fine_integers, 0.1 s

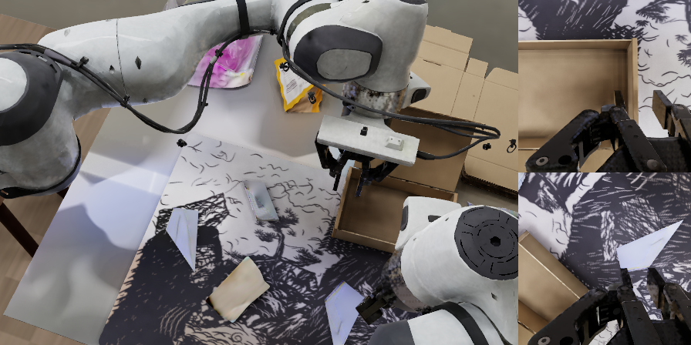R 336 -172 131, 8 12 -99, -82 57 0, 22. L 515 -81 71, -37 -2 -93, -5 100 0, 34. Camera 75 -74 960, 42 14 -90, 32 -95 0
33594,-17198,13055,-13873,26706,1021,2212,51469,-8116,7147,640,-27593,130,3368

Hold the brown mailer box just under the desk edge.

33595,-17201,13051,-13877,26707,1021,2210,50782,-8101,5395,611,-27533,42,3443
